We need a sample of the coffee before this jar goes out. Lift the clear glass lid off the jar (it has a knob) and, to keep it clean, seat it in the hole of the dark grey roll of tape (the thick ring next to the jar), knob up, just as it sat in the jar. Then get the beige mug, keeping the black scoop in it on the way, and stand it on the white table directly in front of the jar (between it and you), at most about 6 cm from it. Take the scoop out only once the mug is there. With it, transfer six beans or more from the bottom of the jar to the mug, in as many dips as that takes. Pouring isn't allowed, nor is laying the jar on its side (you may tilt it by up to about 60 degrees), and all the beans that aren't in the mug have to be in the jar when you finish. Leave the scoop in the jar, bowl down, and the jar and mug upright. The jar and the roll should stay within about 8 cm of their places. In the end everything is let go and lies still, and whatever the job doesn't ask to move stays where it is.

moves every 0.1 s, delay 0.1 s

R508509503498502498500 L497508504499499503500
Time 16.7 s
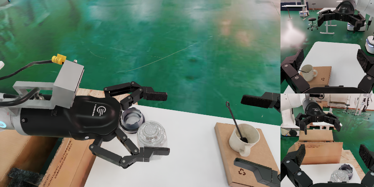C550 R528556281409509540539489591098e613560191 L509559285599510493493503400097e392560245

R515518505496504497500 L494516509499497505500
R527533509493508495500 L488527517499495510500
R534543511492510493500 L485536520497494513500
R539546513491511492500e509486480 L483538523498493513500
R539544513491511492500e508485483 L483538523498493513500e491484500
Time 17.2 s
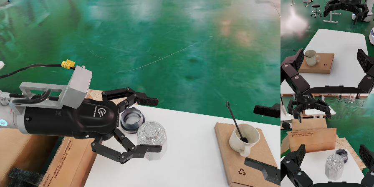C550 R539570285415521549549494587098e615558186 L505572292597524499499498400097e390557245

R539544512491511492500 L483538523498493514500e493484502
R538545511491511492500 L482536524498493514500
R538547511491511492500 L483536524498494513500
R537546511491510492500 L484537522498494513500
R537545511491510492500 L485535522499493513500
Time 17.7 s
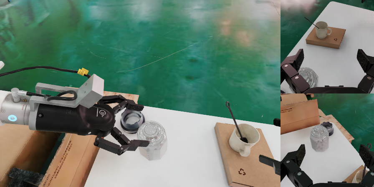C550 R559593291430540559565499576098e618554180 L496592303588547508512494401097e388552247

R538544512491511492500 L486535521499494513500
R538544512492511492500 L485536522498494514500
R537543512492510492500 L486536522498494514500
R536544513491510492500 L489535521499494513500
R533543515491510492500 L491535520499494513500
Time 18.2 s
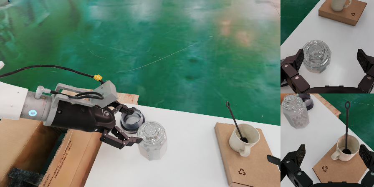C550 R579616297449559563578501562098e618553182 L488612313572568515526494404097e391550252

R522537515493509492500 L498530516499495511500
R512530515495507493500 L504524513500497509500
R501521513497503496500 L509517508500499505500
R496514512 L511513506
R496507507 L507507504
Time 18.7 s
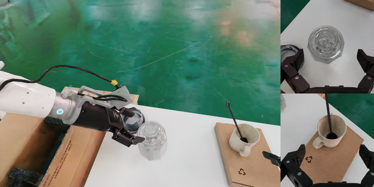C550 R587632304464570562586499551098e617555188 L488625320560578518534496406097e398551258

R498502503 L503503500
hold
hold
hold
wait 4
L503508503501499501485
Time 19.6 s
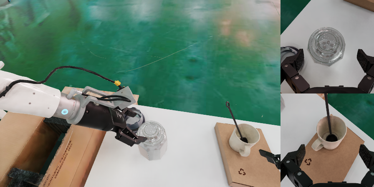C550 R586633305464570562586499551098e616556189 L489627320560578518534496406097e399552258

L507515506501499501485
L513525506501499501489
L518530507502498501500
L517526503
L515519502
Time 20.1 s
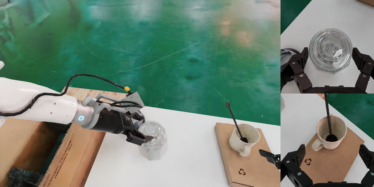C550 R586633305464570562586499551098e616556189 L494637323558579522537499407083e403557259

L509511504
L507508502
L503504501
hold
hold
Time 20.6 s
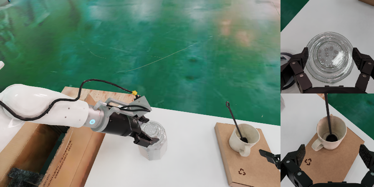C550 R586633305464570562586499551098e616556189 L498641324558579522536499407083e406560260

hold
L500500500500500500463
L500500500500500500463
L500500500500500500473
L499501500500500500490
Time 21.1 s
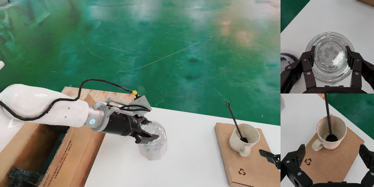C550 R586633305464570562586499552098e616556189 L498641325558578522537500407056e406560260

L499495500500500500490
L499490500500500500490
L500478501
L501468504
L496471517501498499490
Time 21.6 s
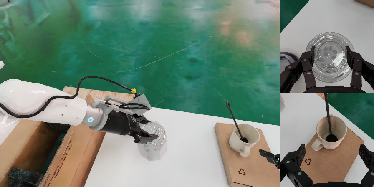C550 R586633305464570562586499551098e616556189 L498637323557579521536499407056e406558261

L492478530501497499490
L487489545501497499490
L487495554501497499490
L483502552500493498490
L485503545500490498490
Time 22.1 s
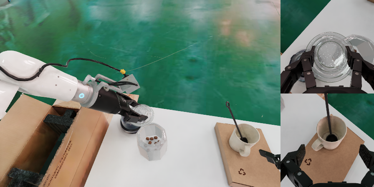C550 R586633305464570562586499552098e616556189 L488634343555580525542500409056e412553267

L477515534501484498490
L471523526502480499490
L471534513500484500490
L477535509501489501490
L492523506501494500490
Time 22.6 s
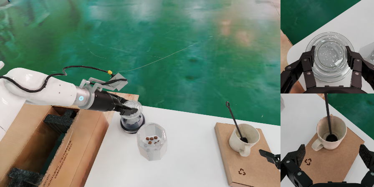C550 R586633305464570562586499552098e616556189 L476646356547579539565499424056e413557265

L499515503
L503505503
L505498503
L504495504
L503495504
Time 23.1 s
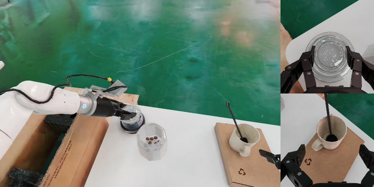C550 R586633305464570562586499552098e616556189 L474653356545579541567500426056e413561263

L504494504
L504494504
L503495503
L501497502
L501499501
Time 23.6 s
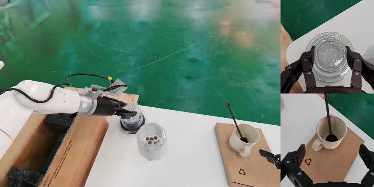C550 R586633305464570562586499552098e616556189 L474652357546579541567500426056e413560264

hold
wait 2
L500503501
L500506502
L501506502
L502506501
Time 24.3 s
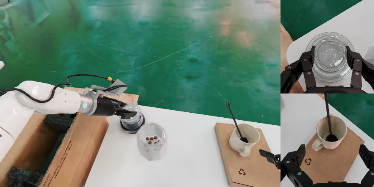C550 R586633305464570562586499552098e616556189 L474653358546579542567500426056e415561264

L502506501
L502508500
L501506498
L501506498
L500509498
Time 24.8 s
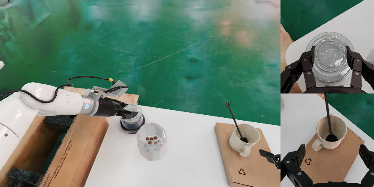C550 R586633305464570562586499552098e616556189 L475655359546578542567500426056e416562264

L500511497
L500500500500500500490
L500500500
hold
hold
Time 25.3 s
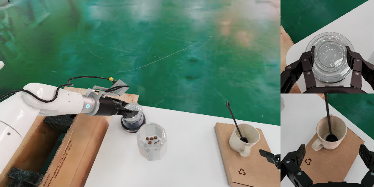C550 R586633305464570562586499552098e616556189 L475655360546577543568500426056e417562265

L500501498
L500501498
hold
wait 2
L499500497
L498498495
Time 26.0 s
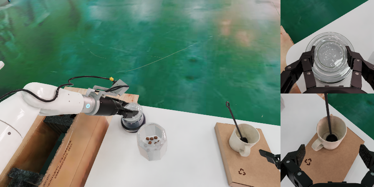C550 R586633305464570562586499552098e616556189 L476655360546578543567500426056e417562265

L496498496
L495501497
L497503497
L498506499
L498507501
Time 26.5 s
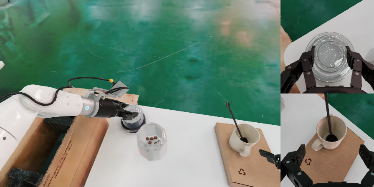C550 R586633305464570562586499552098e616556189 L475656358546578542567501426056e415563263

L500505500
L502505500
L502506501
L503504501
L503503500
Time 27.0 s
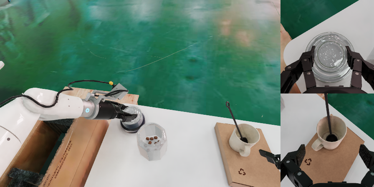C550 R586633305464570562586499552098e616556189 L474658358546578542567501426056e416563263

L501504500
L501504500
L500504499
L500503498
L500503498
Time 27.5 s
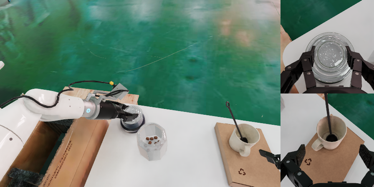C550 R586633305464570562586499552098e616556189 L475659359547577543568500426056e417564263

L499503498
L499503498
L499503498
L500503498
R497506505500502500500 L500502498500500500527
R493512510 L500502498500500500527
R487522517500502500500 L497494496500500500520
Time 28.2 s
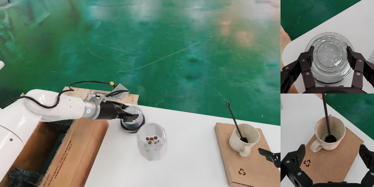C550 R586634307465570562587499550098e615558190 L475659358547577543567500426069e416564263

R485528523500504500500 L494485496500500500505
R484528523 L485472492
R486526521 L480463488
R491519517 L475457487
R492513514 L473456486
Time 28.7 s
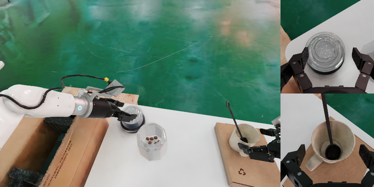C550 R579648317467570563588499547098e609565199 L473647353548577542567499426082e407560260

R496508510 L478464491
R497505507 L483473496
R499502504 L492486497
R500501502 L497493501
L500497501
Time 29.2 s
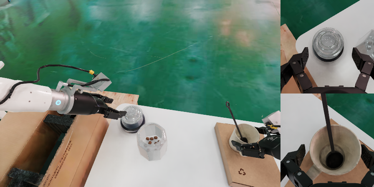C550 R577651320467570563588499547098e606568203 L465635349546578542567500426082e397553256

L501497501
L501497501
L501497501
L501498500
hold
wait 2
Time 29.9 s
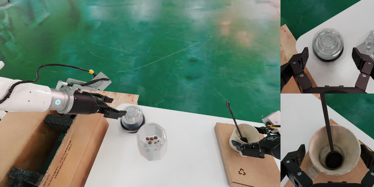C550 R577651321467570563588499547098e606568203 L465634349546578543567500426082e397553256

hold
R501499500500501500463 L501501494497498501460
R502499500500501500463 L502501487493496502460
R502500499500500499473 L504500479489494504460
R502502498499500500483 L508499474486492504460
R502495498499500500483 L510499472485493505460
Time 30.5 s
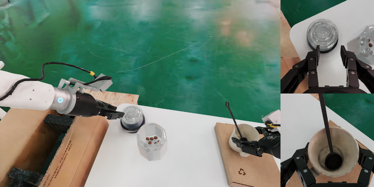C550 R577650321467570564588499547078e606567203 L465635342540584536574492434034e400550259

R501488498499501500483 L509499472484492505473
R492483497500495499490 L510498472484492505492
R485482495501490499490 L511498472485492505500
R466491488500489501490 L511498472485492504500
R452500483500488501490 L511498471484493504500
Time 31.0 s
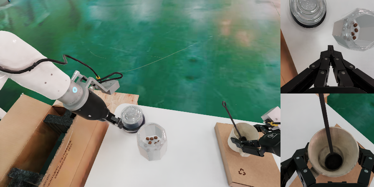C550 R572645319462570560584498555078e607565204 L468636327528595515586482452000e412544270

R443506480499487501490 L511498470484492504500e531476518
R441508479499487501490 L513498470484492504500e533475517
R442507481500488500490 L511496476486493504500
R443509480500488500490 L511497478488493504500
R444509480500488500490 L510498482491496502500
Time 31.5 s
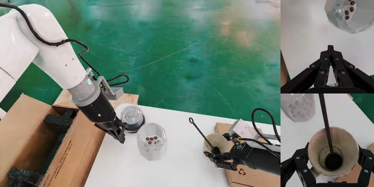C550 R544647310449570550569499572078e604568206 L471636312521597491594478473000e427535277

R444509481499488500490 L506499487493498501500
R443508481499488501490 L503499494497499501500e510489503
R442507481500488501490 L503499498e502490501
R443506482501488500490 L503498502
R442508481500488500490 L499499502
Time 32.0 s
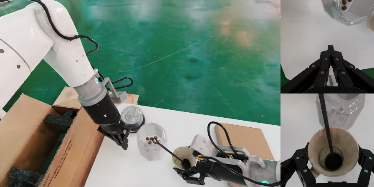C550 R516652300440570538552499585078e596573212 L473636307519597484595478478000e434532279

R442508481499489501490
R443508483500489501490
R454511487500489500490
R462513489500490500490 Le500491501
R478513494500494500490 Le500490501
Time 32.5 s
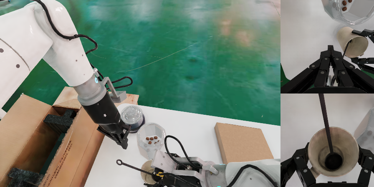C550 R488659292433571524532498595078e583578220 L473636307519597484595478478000e433531279

R487513496499496501490 L502498502
R496512499
R497507499
R498502500e502498501 L501501498
R499502499e503497501
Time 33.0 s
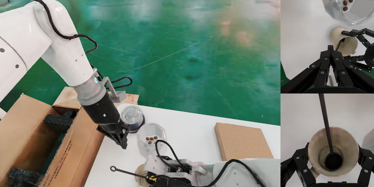C550 R484663291432570521528499596079e578579223 L473636308519597484595478478000e433529279

R502502499
R503502500
R503502500
R503502500
R503502499
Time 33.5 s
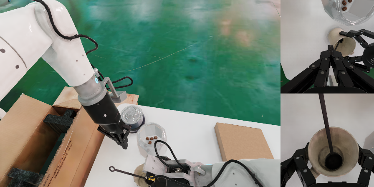C550 R484663291431570521528499596079e579578223 L473636307519597484595478478000e433529279

R502501499
R501501499
hold
hold
R500500499500500500520 L503508492
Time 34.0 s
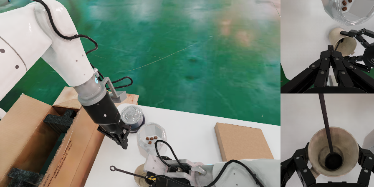C550 R484663291432570521528499596079e579578223 L473636307519597484595478478000e433530279

R500500500500500500520 L507516483
R499499500500500500516 L511530479498501500500
R497498500500500501505 L514538482496501500500
R502488499 L507539485495501501500
R508479497499501501500 L500536487495501501500e518517500
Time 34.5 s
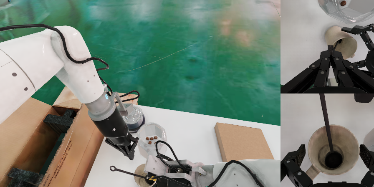C550 R485663290432570521528499596097e580577223 L478647301519596482595477479000e431536278

R520467499494507500500e527479502 L492520477496500501500e488507497
R528458500488512501500e532472504 L490505465
R535457502483517501500 L492498462500507496500
R537460502478522501500 L494499464501512494500
R537460504477524501500 L509498468503519490500
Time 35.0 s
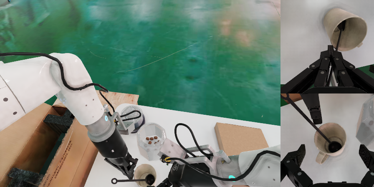C550 R497646289435573519549522584097e591567225 L476653286520595477592474472000e423539276

R536460505476525502500 L519498471505526487500
R536460503476525502500 L527498480507527486500
R536460503475525502500 L532498486508526485500
R531463502478522502500 L536498498509519484500
R526467501481519502500 L535499506509513484500
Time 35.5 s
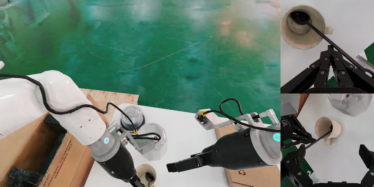C550 R516627290440579513577553535097e598550230 L490651275533591476560460431000e415543272

R519476500486514501500 L530500517508504487500
R513483501491510500500e504477504 L527501523507496489500
R504491499496504500500e504483502 L517501524506495492500
R502495502 L507502522504497496500
R500499502 L502502517502498498500
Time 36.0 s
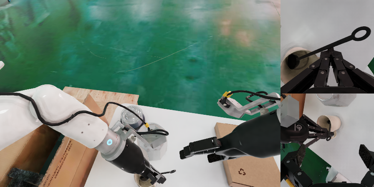C550 R523618289441580509581558508097e599539233 L503650285550586487550460423000e411548268

R500499502 L503501511
R500498502 L496494501
R499498501e503491500 L489486496501500499500
Re503489499 L489481514504499496500
L491480534505497494500
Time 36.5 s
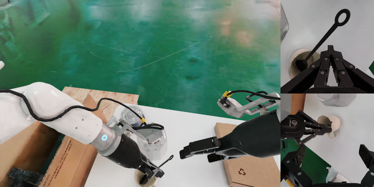C550 R523618290441580509581558508097e600538233 L502647289553584490549460422000e409547268

L498481549503497492500
L503483556502498492500
L509485556504498490500
L512486553506499488500
L502494541510496487500
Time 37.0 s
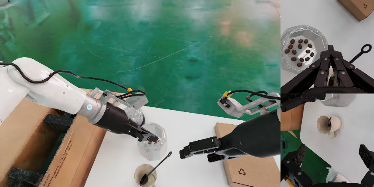C550 R523618290441580509581558508097e600536233 L499638321567575502545461420000e411549267

Re502491500 L498497527513495486500
Re502491500 L482506516515493488500
L475510512516490489500
L475510503516489491500
L473512500516488492500
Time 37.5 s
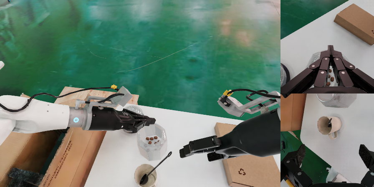C550 R523617290441580510581558509097e601535233 L498634331580554527545475414000e402561255

L477507499515487494500
L481505499513484496500
L489501498512486498500
L492504497508486499500
L499508496505491499500
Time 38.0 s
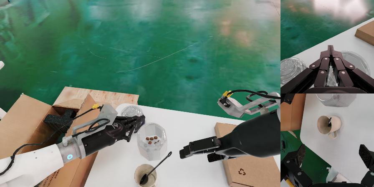C550 R523618290441580509581558508097e601534233 L489632334573535558563496423000e393574228

Re501493500 L501513496504495498500
Re501493500 L501509498502497498500
L505505495
L502501498
hold
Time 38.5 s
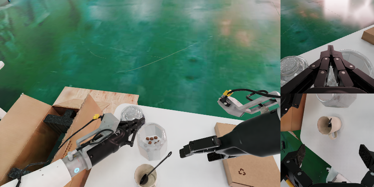C550 R523617290441580510581558509097e601533232 L489635334569530565569499427000e397582219

L501501498
L501501498
hold
hold
hold
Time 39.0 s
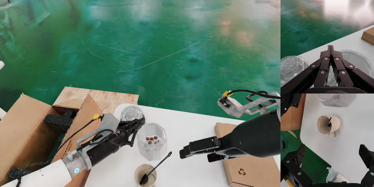C550 R523618290441580509581558508097e601533233 L489635333569530565569499427000e397582219

hold
R495505505496506498460 L500500500500500500526
R489509510491511496460 L499500500500500500526
R479515516487517494460 L499500500500500500520
R474520522483523492462 L500500500500500500505
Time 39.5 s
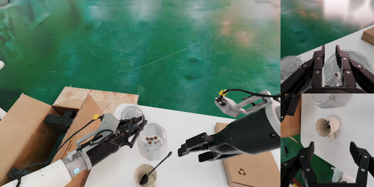C550 R521620293445583509583555491062e597532237 L489635333569530565569499427023e397582219

R473526518486518493474 L501507500499499501500
R474529512490513495487 L501513500498498503500
R482528504494507497500 L502518500499498503500
R487523500498501499500 L500519501
R493516500 L501516501
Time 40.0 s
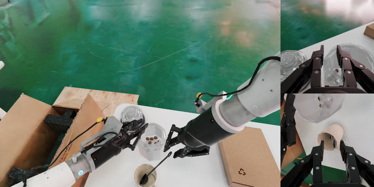C550 R509633300454589505581544460031e579532248 L488642334566534567571501429025e399584218

R495512499 L504510498
R497506499 L503503500
R498503499
R499502499
R499502499
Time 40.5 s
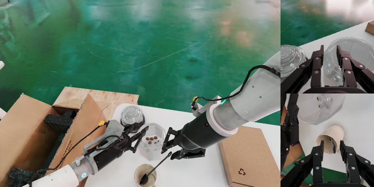C550 R508636300454589505581544460031e577534249 L489645333567534566571500429025e402586218

R499502499
R499502499
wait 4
R501501499499499500469 L499500499500500500475
R502501499499499500469 L499500499500500500475
R500500498499500500481 L499501500500500500486
